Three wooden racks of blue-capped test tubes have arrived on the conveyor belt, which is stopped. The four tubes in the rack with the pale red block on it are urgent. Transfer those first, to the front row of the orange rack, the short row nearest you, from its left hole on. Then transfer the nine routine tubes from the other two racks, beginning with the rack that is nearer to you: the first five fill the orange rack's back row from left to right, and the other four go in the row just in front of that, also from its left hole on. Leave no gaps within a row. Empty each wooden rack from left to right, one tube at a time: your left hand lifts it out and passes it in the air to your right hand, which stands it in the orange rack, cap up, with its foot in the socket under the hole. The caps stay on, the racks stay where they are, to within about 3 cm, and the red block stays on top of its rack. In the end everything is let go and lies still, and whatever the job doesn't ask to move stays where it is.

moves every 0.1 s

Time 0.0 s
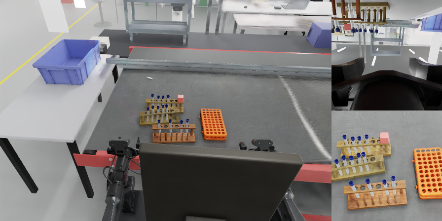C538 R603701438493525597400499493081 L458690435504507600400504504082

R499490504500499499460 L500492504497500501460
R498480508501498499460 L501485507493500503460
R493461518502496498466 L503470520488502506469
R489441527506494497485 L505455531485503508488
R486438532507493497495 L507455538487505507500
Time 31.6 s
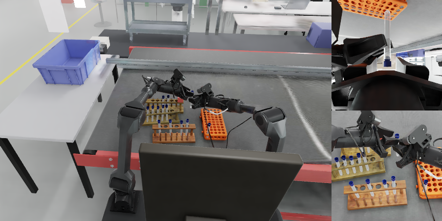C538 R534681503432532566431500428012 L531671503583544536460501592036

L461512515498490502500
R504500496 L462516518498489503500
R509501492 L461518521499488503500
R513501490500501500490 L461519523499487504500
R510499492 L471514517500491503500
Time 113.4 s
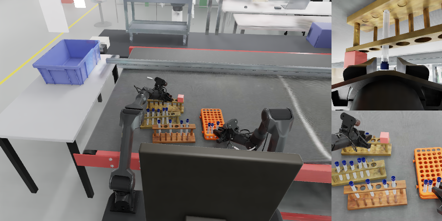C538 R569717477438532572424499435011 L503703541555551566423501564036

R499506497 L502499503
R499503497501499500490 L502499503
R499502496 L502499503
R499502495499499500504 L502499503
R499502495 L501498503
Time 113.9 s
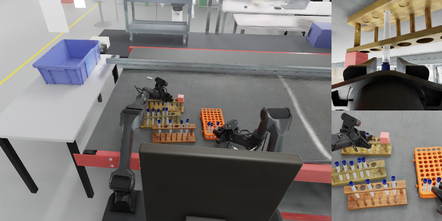C538 R569717478438530572424500435011 L504703541555551566423501564036

R499502495499499499490 L500498503
R499502495 L499498502
R499502496499499499504 L499499501
R499502496
R500502497499499499490
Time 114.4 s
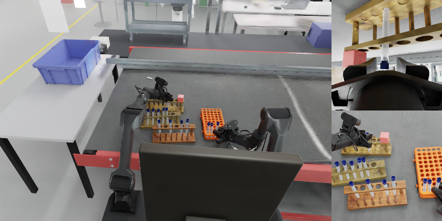C538 R569717477438530572424500435011 L504703541555550567422500563036

R500502497
R500502498499499500504
R500502499
R500502499500500500490
hold
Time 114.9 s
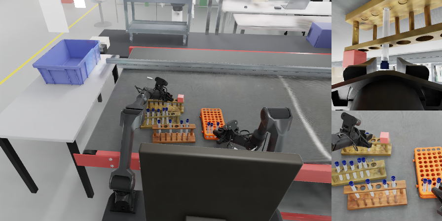C538 R568717477438530572425500434011 L504703541555550567422500563036

R500501500500500500504
hold
R500501500500500500490
hold
R500501500500500500504
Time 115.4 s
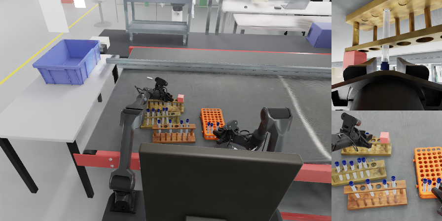C538 R568717477438530572425500434011 L504703541555550567422501563036

R500501500500500500514
R500501500500500500513
R500501500499500500508
hold
hold
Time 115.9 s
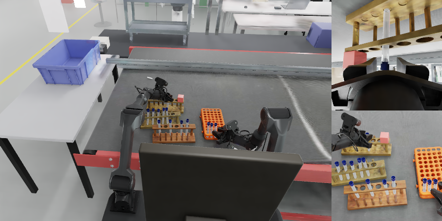C538 R568717477437530572425500434023 L504703541555550567422501563036

hold
R507499494
R513496488
R517480483
R517463481
R510446488
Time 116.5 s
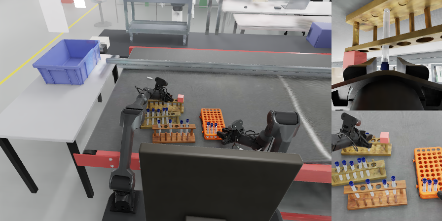C538 R574711471438533571425500434024 L504703541555550567422501563036

R503436495502498501500
R488441515502494502500
R476448533503491503500
R470462540503491503500
R469473539502491503500
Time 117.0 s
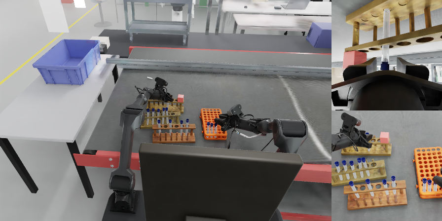C538 R566693477428531563435501424024 L504703541555550567422501563036

R472481537502493502500
R472485537503494502500
R471488538504494501500
R472489536505494501500
R472490536506494501540
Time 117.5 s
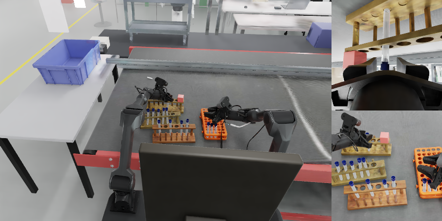C538 R554694490421532552446504416031 L504703541555550567422501563036

R471489536506494501540
R471487535507494501527
R470485534507494501508
R469484535507493502500
R470482533507494502500
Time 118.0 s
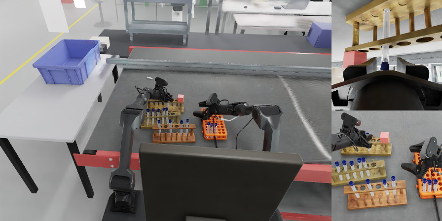C538 R542699503416534542458509410066 L504703541555550567422501563036

R471488529509490502500
R471493526510486502500
R480487518509490503500
R485491511509489503500
R488493509511487504500
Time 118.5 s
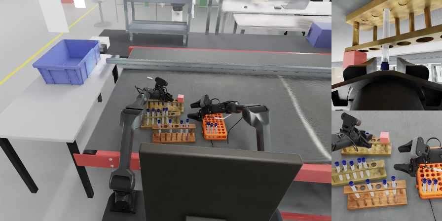C538 R533709509410534526478514404066 L504703541555550567422501563036

R487496507512487504500
R488495506511489504500
R491485507509494504500
R490479507508498505500
R490475507508501506500
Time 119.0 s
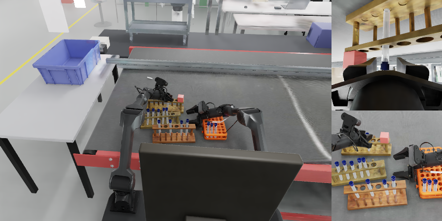C538 R530720507407535512493518402066 L504703541555550567422501563036

R489474507508502506500
R489474508507503506500
R489477507505503506500
R489480507505504505500
R489483506504504505500
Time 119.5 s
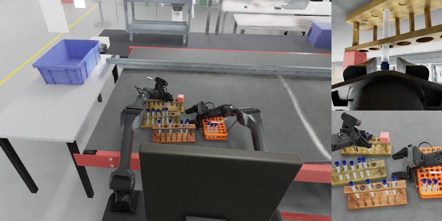C538 R528719507406533512495522403066 L504703541555550567422501563036

R488486505504504505500
R489488505503504504500
R490489505502504504500
R492490505501504503500
R493490505501504503500
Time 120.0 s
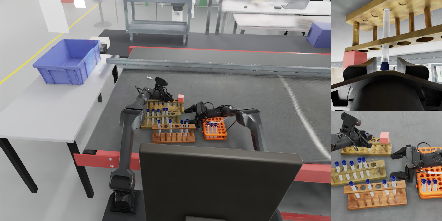C538 R527719507406531513495524403066 L504703541555550567422501563036

R493490505501504503500
R493491505501504503500
R493490505501504503500
R493490505501504503500
R493490505501504503500
R493490505501504503500
R493488506503505502500
R494485506505505500500
R494484506505505500500
R492483506508504499500
R490480505511502498500
R491479505511502499500
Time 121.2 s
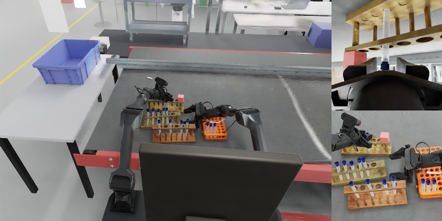C538 R526719507407534513497529404066 L504703541555550567422501563036

R490478505512502499500
R489477506513501500500
R490476506512501500500
R489475506512501501500
R488474508513501501500
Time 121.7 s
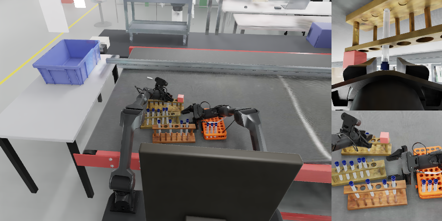C538 R523720505408536512503539408066 L504703541555550567422501563036

R489474509512502502500
R489474510510503502500
R488474511508504503500
R489474512507504503500
R488474512506504504500
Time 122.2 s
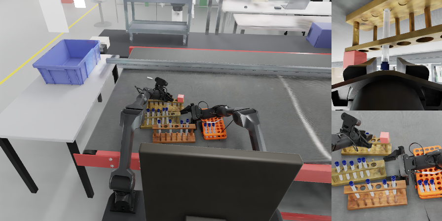C538 R520720505408537511507545411066 L504703541555550567422501563036

R487475512505505504500
R488476512505505504500
R488476513505505504500
R488477514504506504500
R489477514504506504500
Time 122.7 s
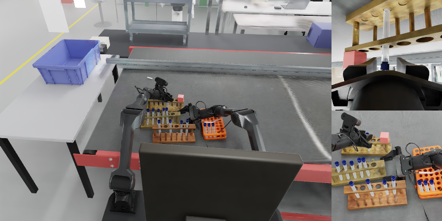C538 R517721505408537511508546412066 L504703541555550567422501563036

R491477516503506504500
R494475519503506505500
R496474521503507505500
R497474521504507504500
R498471521504506504500
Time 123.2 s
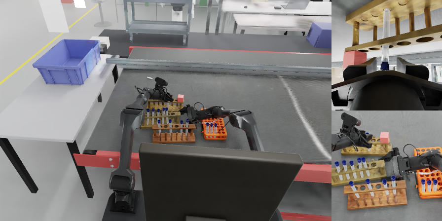C538 R515724506408538510508545411066 L504703541555550567422501563036

R497465523505506505500
R497465523505506505500
R497466522505506505500
R498466520505506505500
R499466517505506505500
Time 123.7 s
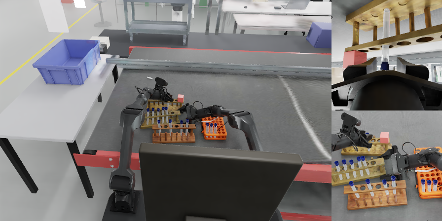C538 R514724509408538510508545411066 L504703541555550567422501563036

R499466515505506505500
R499466515505506505500
R499466515505506505500
R499466515505506505500
R499468514505506505500
R499470511504505504500
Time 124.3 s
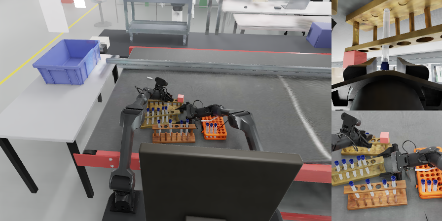C538 R514721511408536514504546411066 L504703541555550567422501563036

R499476507504503503500
R500486503502501502500
R500496501
hold
R500502499
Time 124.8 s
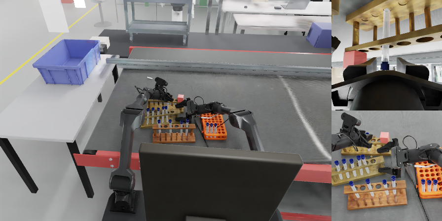C538 R514715513407533517501549413066 L504703541555550567422501563036

R500503499
R500502499
R500502499
R500502499
R500502499
R500502499
R500502499
R500502499
R499502499
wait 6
R508497497
R515494496
R521490493
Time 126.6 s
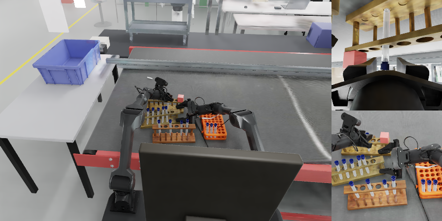C538 R516716512407534516502547412066 L504703541555550567422501563036

R526484493500501500500
R524472493496505501500
R521463493491509503500
R512471495492507502500
R513472496490510503500 L500500500500500500474
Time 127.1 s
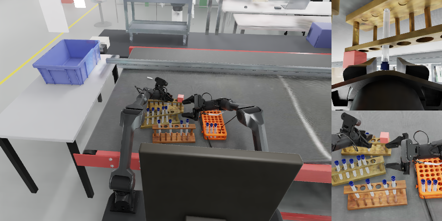C538 R524704510408532520494541409066 L504703541555550567422501563030

R516472496488513503500 L500500500500500500474
R523473494487517504466 L499489500500500500487
R527473494488519505466 L499478500
R528480493489520506480 L499464499
R529486492490520506500 L500455498
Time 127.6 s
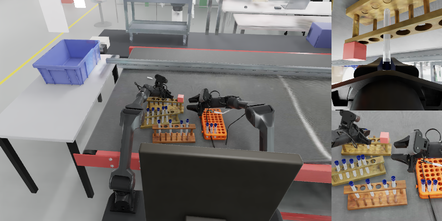C538 R532692505411531534474526407032 L504697541555550567422501563014

R523493495493516504500 L499463498501501500505
R523495494493515504500 L498464496
R524495492492516504500 L497463495
R522498493493514503500 L496467496
R521498494493514503500 L493468487
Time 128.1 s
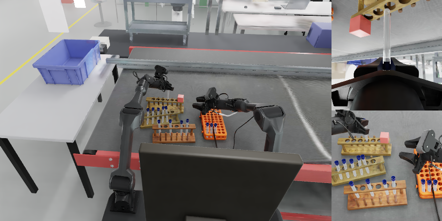C538 R540687501418529548454516412032 L504682539556550566423501564014

R521499493493513503500 L492470479
R522500492492514504500 L491471473
R522500492492513503500 L503479473500503501500
R521501492492513503500 L516488474500507501500
R521501492493513503500 L527496474500510501500
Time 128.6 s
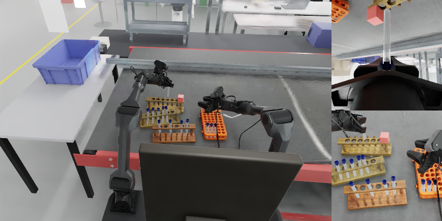C538 R548682497425528560439506421032 L506670527558550564426500567014

R515505495494509501500 L522503483500507500500
R512508497495506500500 L525505485500508500500
R510510498495505500500 L528505484500509500500
R510510497495505500500 L535506481500511500500
R508511498495504499500 L527506486499508500500
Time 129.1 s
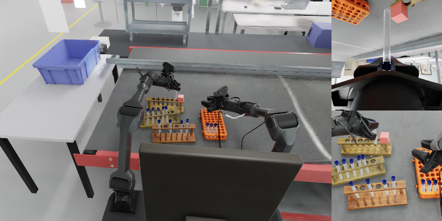C538 R552679495430528566432501427032 L518670519566550555436500577014

R505512500496503499500 L527506485499508500500
R503514501497502498500 L530506484499509500500
R502515501497501497500 L536506480499511500500
R502514501498500497500 L527506485499509499500
R501514500498499497500 L526506486499509499500
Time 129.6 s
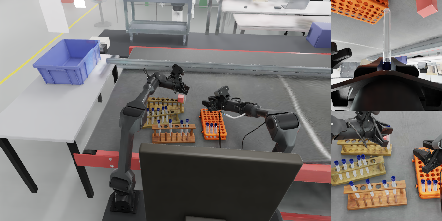C538 R553679496432528567430499429032 L529670511573550546447500585014

R500513500498499497500 L525506488499508499500
R500511500 L526506487499508500500
R500509501 L525507489499508500500
R501506501 L521508492499506500500
R501504501 L517510495499505500500
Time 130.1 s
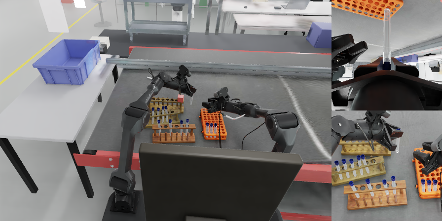C538 R553682495432531566431500428032 L537668505577550540455499589014

L514511497498504499500
L513510498498503499500
L512510499498503499500
L512510499498503500500
L511510499498503500500
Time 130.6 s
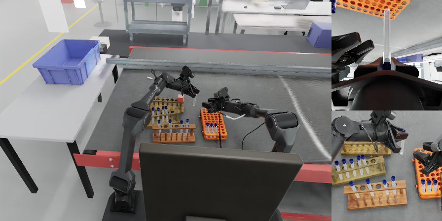C538 R553682495432531566430500428032 L542669503579550536459499591014

L510510500498503500500
L507510501
L505510503
L504510504
L504510504
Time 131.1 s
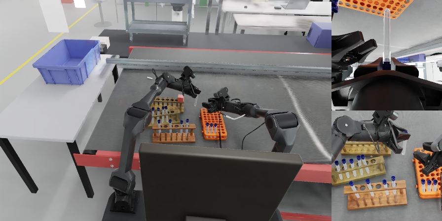C538 R553682496432531566430500428032 L543668502580550534461499592014

L504510504
L503510504
L503509502
L502505501
hold
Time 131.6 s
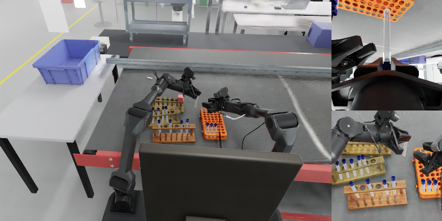C538 R553682496432531566430500428032 L544671503579551533461500592014

hold
hold
hold
R491498503 L499500501500500498500
R482497506 L499500501500500497500
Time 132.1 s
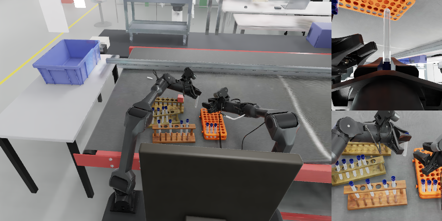C538 R553683496432532566430500428032 L544671502580550533462501592014

R474496512 L498501501500499496500
R469492516 L496501503500499496500
R473492517 L495498504501498497500
R478492516 L495495503501498498500
R486492510 L494495503
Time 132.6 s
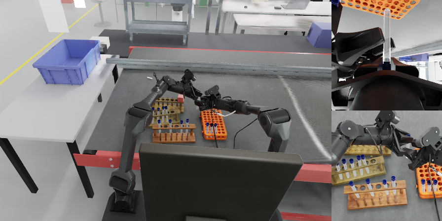C538 R544684502432533566430500428032 L546673502582547532463503593014

R492491504 L494495502
R495490501 L495495502
R496490500 L498497501
R496490500502499502475
R496490499502499502475
